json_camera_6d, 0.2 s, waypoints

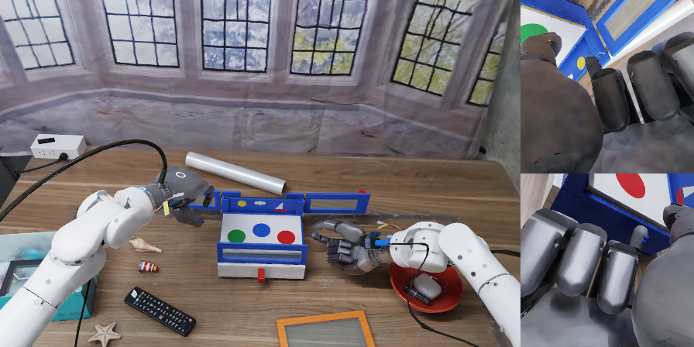R 132 138 1055, -93 -27 24, 3 -72 -69, 21, tips -46 -145 235, -43 -175 234, -17 -140 136, 2 -141 135, 18 -144 125. L -131 87 988, 2 55 84, 19 -82 53, 31, tips -60 144 228, -59 184 227, -28 144 137, -6 148 132, 11 151 128. Camera 918, 3 -72 -69
{"right": {"position": [0.132, 0.138, 1.055], "rotation": [-0.360, 0.635, -0.683, 0.031, -0.724, -0.689], "gripper": 0.021, "thumb": [-0.046, -0.145, 0.235], "index": [-0.043, -0.175, 0.234], "middle": [-0.017, -0.140, 0.136], "ring": [0.002, -0.141, 0.135], "little": [0.018, -0.144, 0.125]}, "left": {"position": [-0.131, 0.087, 0.988], "rotation": [-0.982, -0.145, 0.121, 0.188, -0.825, 0.533], "gripper": 0.031, "thumb": [-0.060, 0.144, 0.228], "index": [-0.059, 0.184, 0.227], "middle": [-0.028, 0.144, 0.137], "ring": [-0.006, 0.148, 0.132], "little": [0.011, 0.151, 0.128]}}

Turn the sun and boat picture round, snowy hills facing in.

{"right": {"position": [0.131, 0.138, 1.055], "rotation": [-0.362, 0.631, -0.686, 0.031, -0.728, -0.685], "gripper": 0.023, "thumb": [-0.045, -0.146, 0.235], "index": [-0.042, -0.174, 0.233], "middle": [-0.017, -0.140, 0.136], "ring": [0.002, -0.141, 0.135], "little": [0.018, -0.144, 0.125]}, "left": {"position": [-0.081, 0.081, 1.010], "rotation": [-0.989, -0.141, 0.050, 0.144, -0.809, 0.570], "gripper": 0.032, "thumb": [-0.060, 0.144, 0.228], "index": [-0.059, 0.183, 0.227], "middle": [-0.028, 0.144, 0.137], "ring": [-0.006, 0.148, 0.132], "little": [0.011, 0.152, 0.128]}}
